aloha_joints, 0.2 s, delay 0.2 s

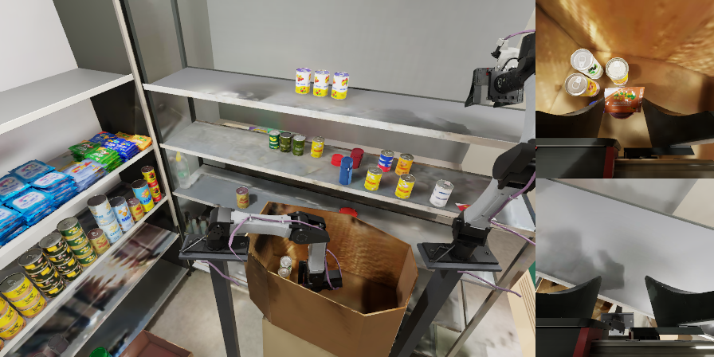R joints -17 75 116 -75 -14 -9, 275 -447 416, 84 -1 -55, -1 -100 0, 87. L joints -84 189 102 4 -56 -79, 156 43 -363, 83 1 -56, 0 -100 -3, 74. Camera -650 189 779, 80 4 -60, 5 -100 0
[-1.468, 3.305, 1.787, 0.069, -0.972, -1.387, 0.85, -0.293, 1.307, 2.022, -1.310, -0.237, -0.161, 1.00]

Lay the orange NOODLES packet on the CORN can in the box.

[-1.469, 3.286, 1.785, 0.061, -0.972, -1.388, 1.00, -0.293, 1.307, 2.022, -1.310, -0.237, -0.161, 1.00]
